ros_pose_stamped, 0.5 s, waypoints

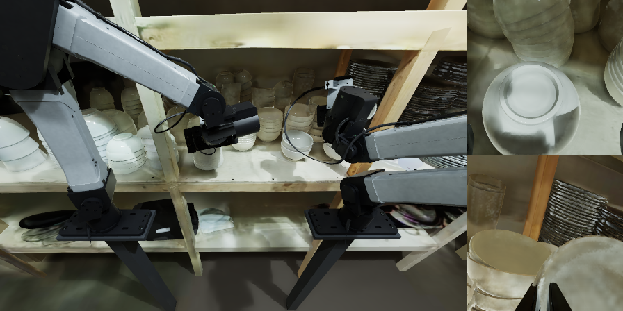R 279 -336 219, 89 -45 5, -44 -85 29, 8. L 223 64 126, 78 17 -60, 26 -96 7, 98. Camera -256 -4 427, 79 -1 -61, -1 -100 1
right_pose: {position: {x: 0.2791, y: -0.3365, z: 0.2189}, orientation: {x: 0.687, y: -0.058, z: 0.673, w: 0.269}}
right_gripper: {position: 0.0079}
left_pose: {position: {x: 0.2232, y: 0.0636, z: 0.1258}, orientation: {x: -0.883, y: -0.135, z: -0.449, w: 0.029}}
left_gripper: {position: 0.0977}

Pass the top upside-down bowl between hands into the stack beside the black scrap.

right_pose: {position: {x: 0.2801, y: -0.3439, z: 0.1970}, orientation: {x: 0.699, y: -0.033, z: 0.650, w: 0.296}}
right_gripper: {position: 0.0000}
left_pose: {position: {x: 0.2253, y: 0.0728, z: 0.1191}, orientation: {x: -0.881, y: -0.113, z: -0.455, w: 0.063}}
left_gripper: {position: 0.0982}
